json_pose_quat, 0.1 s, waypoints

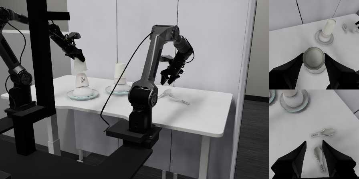R 459 -247 98, 22 50 -84, 87 -48 -6, 48. L 314 206 211, 66 -23 -72, -32 -95 1, 58. Camera -818 -645 426, 88 40 -27, 42 -91 1
{"right": {"position": [0.459, -0.247, 0.098], "rotation": [0.167, -0.830, -0.481, -0.228], "gripper": 0.048}, "left": {"position": [0.314, 0.206, 0.211], "rotation": [0.065, 0.915, -0.150, 0.369], "gripper": 0.058}}

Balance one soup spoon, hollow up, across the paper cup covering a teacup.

{"right": {"position": [0.447, -0.307, 0.067], "rotation": [0.093, -0.766, -0.604, -0.198]}, "left": {"position": [0.315, 0.204, 0.212], "rotation": [0.060, 0.913, -0.163, 0.368], "gripper": 0.056}}
